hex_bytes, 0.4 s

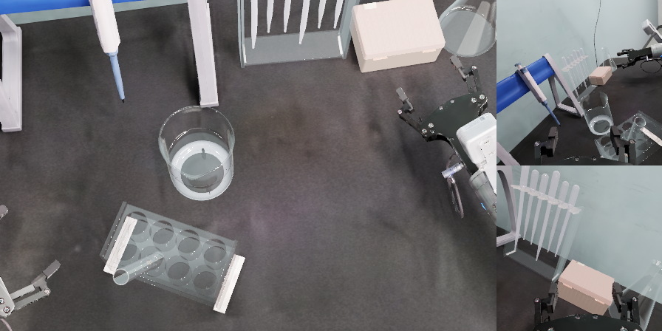R 234 866 451, -42 6 90, 84 -34 42, 70. L -231 751 207, 65 15 74, 69 29 -67, 70. Camera 983, 0 93 36, 100 0 0

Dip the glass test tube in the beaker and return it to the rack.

80080080080080080000074099E7E36318867FE000
